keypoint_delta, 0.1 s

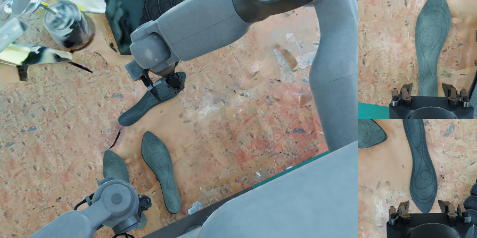R -19 1066 366, 12 99 9, -55 -1 83, 64. L -124 1112 1, -2 100 -4, 85 3 52, 65. Camera 1130, 0 97 23, 100 0 0

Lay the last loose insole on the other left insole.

R500500500503500496497500503 L489474496506499505498500500
